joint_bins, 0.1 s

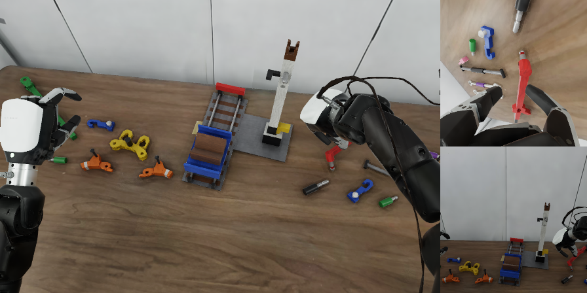R joints -67 -36 65 34 -43 -23 46, 568 -257 74, -8 -63 -77, 54 62 -57, 29, tips -9 130 178, -6 180 173, -12 129 110, -34 125 105, -51 127 109. L joints -12 27 2 -7 52 4 3, 529 297 174, 68 -45 -58, 61 -9 79, 30, tips 53 130 170, 49 182 163, 41 132 105, 62 128 97, 78 128 96. Camera 170 -50 759, 46 6 -88, 12 -99 -1

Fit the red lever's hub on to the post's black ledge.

128 128 129 130 127 128 126 69 128 128 128 128 128 128 128 128 128 128 128 128 128 128 128 128 128 128 128 128 128 128 89 128 128 128 128 128 128 128 128 128 128 128 128 128 128 128
